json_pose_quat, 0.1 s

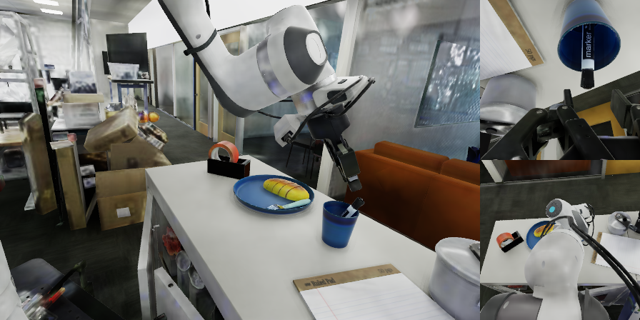R 506 -373 152, 20 -45 -87, 91 40 0, 44. Camera -36 -402 349, 83 45 -32, 49 -87 5
{"arm": {"position": [0.506, -0.373, 0.152], "rotation": [0.214, 0.528, 0.810, -0.138], "gripper": 0.044}}

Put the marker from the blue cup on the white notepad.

{"arm": {"position": [0.508, -0.376, 0.153], "rotation": [0.217, 0.527, 0.809, -0.141]}}
